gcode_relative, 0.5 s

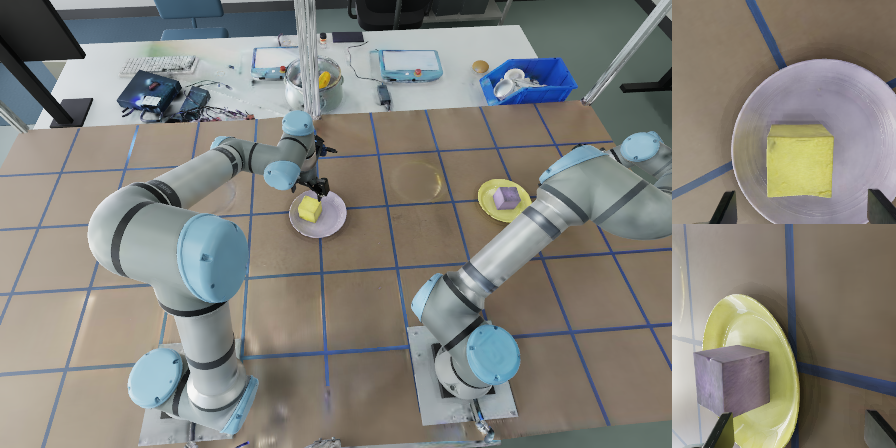R 535 -766 57, -1 70 -71, 1 -71 -70, 87. L 530 41 120, -1 0 -100, -44 -90 0, 87. Camera -110 -14 1038, 50 -3 -87, -6 -100 0

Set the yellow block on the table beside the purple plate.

T1 G91 G1 X0.0 Y0.0 Z0.0 A0.0 B0.0 C0.0 S87.6
T2 G91 G1 X-2.2 Y-3.8 Z-50.1 A0.0 B0.1 C0.6 S87.6
